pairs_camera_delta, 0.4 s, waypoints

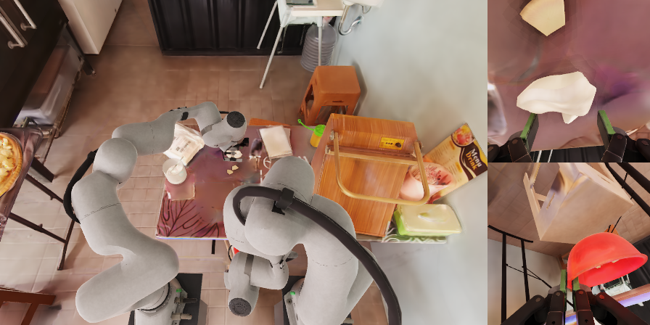R 49 387 1137, 18 -11 98, -79 -61 7, 5. L -53 -79 1343, -7 24 97, -100 -2 -6, 75. Camera 1124, 1 -52 -85

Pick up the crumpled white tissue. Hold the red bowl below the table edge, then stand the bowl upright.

R: grip=-5 | L: position x=-1 y=-11 z=-24 rotation rx=-6.6 ry=+0.3 rz=-1.4 grip=+1
